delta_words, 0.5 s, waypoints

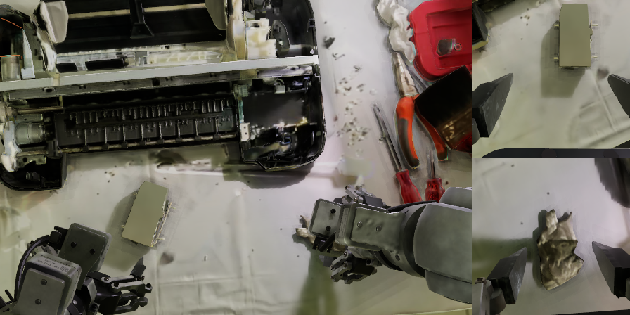R 143 843 12, -26 96 5, 18 0 98, 65. L -139 782 -8, 13 91 39, 94 1 -34, 87. Camera 869, 2 99 13, 100 -2 0

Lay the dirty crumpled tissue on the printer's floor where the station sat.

R left 2 down 10 near 1 tipaway 0 open 1 L left 7 up 22 near 7 tipaway 0 open 1
